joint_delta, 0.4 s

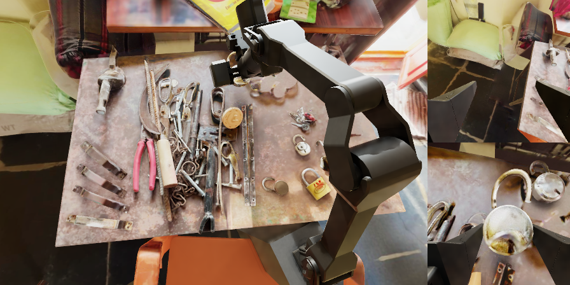R joints -6 123 99 -40 0 2, 510 -366 64, 43 -5 -90, -14 -99 -1, 61. L joints 0 71 75 -43 0 0, 360 314 277, 77 1 -64, 1 -100 0, 86. Camera 188 -131 564, 30 -15 -94, -41 -91 1

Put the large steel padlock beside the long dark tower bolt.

R496252167579528554459
